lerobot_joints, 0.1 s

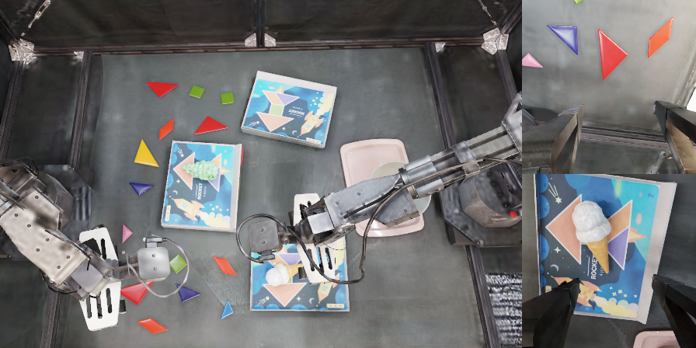R joints 16 11 13 0 55 11, -115 -57 109, -6 18 -98, 100 9 -4, 61. L joints -40 -12 36 0 67 -53, -171 276 134, 0 2 -100, -98 -21 -1, 62. Camera -279 25 918, 37 -1 -93, -3 -100 0
{"right_j1.pos": 16.1, "right_j2.pos": 10.6, "right_j3.pos": 13.2, "right_j4.pos": -0.2, "right_j5.pos": 54.7, "right_j6.pos": 10.8, "right_grip.pos": 99, "left_j1.pos": -40.1, "left_j2.pos": -12.5, "left_j3.pos": 35.9, "left_j4.pos": 0.2, "left_j5.pos": 67.2, "left_j6.pos": -53.3, "left_grip.pos": 100}

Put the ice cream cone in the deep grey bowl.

{"right_j1.pos": 17.7, "right_j2.pos": 13.8, "right_j3.pos": 7.8, "right_j4.pos": -0.5, "right_j5.pos": 53.8, "right_j6.pos": 8.3, "right_grip.pos": 99, "left_j1.pos": -40.1, "left_j2.pos": -12.5, "left_j3.pos": 35.9, "left_j4.pos": 0.2, "left_j5.pos": 67.2, "left_j6.pos": -53.3, "left_grip.pos": 100}
